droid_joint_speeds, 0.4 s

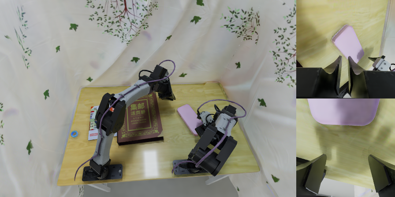R joints -42 72 37 -52 -10 -67, 125 -348 39, 15 9 -98, 42 -91 -2, 86. L joints -39 122 101 -30 20 -43, 357 -168 128, 23 -64 -73, -15 -77 62, 13. Camera -169 -17 908, 56 -1 -83, -6 -100 -3

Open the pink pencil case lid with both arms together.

[0.20, 0.35, 0.47, 0.01, 0.15, 1.33, 0.00, 0.00, 0.00, 0.00, 0.00, 0.00, 0.00, 0.84]
